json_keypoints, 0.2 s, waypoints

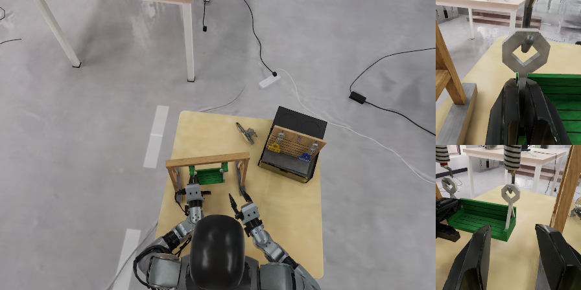R 261 -47 120, 86 50 -6, 51 -86 0, 37. L 334 113 75, 98 16 -10, 16 -99 3, 4. Camera 9 22 1073, 42 1 -91, 7 -100 2
{"right": {"points": [158.0, -107.3, 127.0, 247.0, -22.3, 119.5, 275.7, -71.1, 119.7]}, "left": {"points": [216.3, 93.9, 86.7, 336.1, 101.1, 75.3, 332.1, 125.2, 74.5]}}

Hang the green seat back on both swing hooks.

{"right": {"points": [157.4, -107.4, 126.2, 246.2, -22.2, 119.1, 274.9, -70.8, 119.5]}, "left": {"points": [215.3, 93.4, 84.5, 337.0, 90.6, 73.2, 329.2, 135.9, 72.2]}}
